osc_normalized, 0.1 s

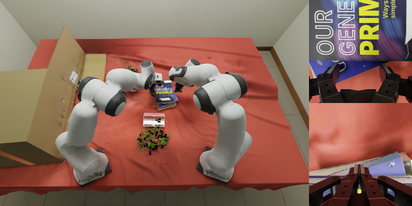R 537 -183 78, -1 26 -97, -100 -4 0, 1. L 531 1 72, 1 -13 -99, -100 -4 0, 60. Camera -186 8 1181, 48 -1 -88, -2 -100 1

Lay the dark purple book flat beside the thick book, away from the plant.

[-0.001, 0.029, -0.003, 0.000, 0.000, 0.000, 0.99, 0.000, -0.029, -0.001, 0.000, 0.000, 0.000, -0.41]
